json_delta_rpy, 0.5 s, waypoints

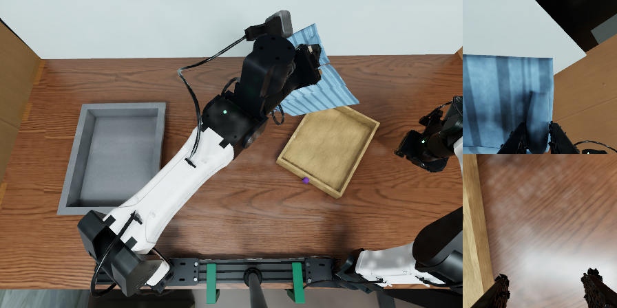R 303 -429 128, 16 -10 -98, -53 -85 0, 44. L 421 -110 407, 74 -64 -19, -30 -57 77, 11. Camera 64 35 799, 35 3 -94, 1 -100 -3

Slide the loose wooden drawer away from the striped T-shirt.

{"right": {"position": {"x": 0.8, "y": 0.2, "z": -0.4}, "rotation": {"roll": -0.1, "pitch": 0.0, "yaw": 0.3}, "grip": 0.50}, "left": {"position": {"x": 71.6, "y": 26.8, "z": 82.2}, "rotation": {"roll": -23.1, "pitch": -6.4, "yaw": 5.2}, "grip": 0.00}}
